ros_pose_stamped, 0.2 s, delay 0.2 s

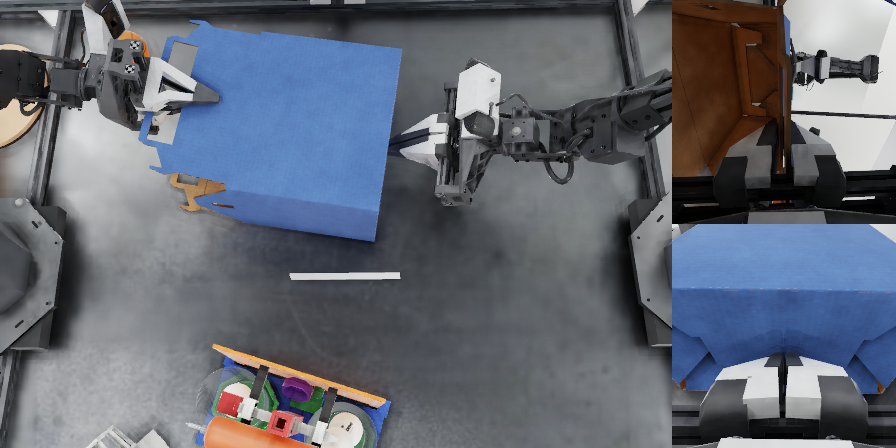R 158 -63 63, 13 90 -41, 99 -14 0, 0. L 195 162 131, -7 -99 -14, -1 -14 99, 2. Camera -173 -7 781, 30 2 -95, 0 -100 -2
right_pose: {position: {x: 0.1583, y: -0.0630, z: 0.0626}, orientation: {x: -0.636, y: -0.550, z: -0.409, w: 0.356}}
right_gripper: {position: 0.0000}
left_pose: {position: {x: 0.1946, y: 0.1624, z: 0.1310}, orientation: {x: 0.755, y: -0.028, z: -0.023, w: 0.654}}
left_gripper: {position: 0.0022}

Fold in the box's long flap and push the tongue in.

right_pose: {position: {x: 0.1590, y: -0.0458, z: 0.0713}, orientation: {x: -0.629, y: -0.550, z: -0.414, w: 0.362}}
left_pose: {position: {x: 0.1946, y: 0.1625, z: 0.1311}, orientation: {x: 0.755, y: -0.028, z: -0.023, w: 0.654}}
left_gripper: {position: 0.0000}
